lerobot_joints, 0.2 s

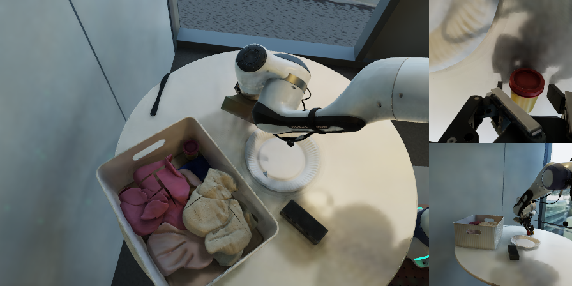R joints 2 21 -32 -106 -12 125 95, 533 -350 21, -15 -32 -94, 90 -44 0, 66. Camera 629 255 865, 4 -46 -88, -100 -8 0
{"j1.pos": 2.2, "j2.pos": 21.4, "j3.pos": -31.8, "j4.pos": -106.1, "j5.pos": -11.9, "j6.pos": 125.2, "j7.pos": 95.1, "grip.pos": 76}

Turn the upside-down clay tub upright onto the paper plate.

{"j1.pos": 2.9, "j2.pos": 21.3, "j3.pos": -32.3, "j4.pos": -106.6, "j5.pos": -13.7, "j6.pos": 125.4, "j7.pos": 95.3, "grip.pos": 75}
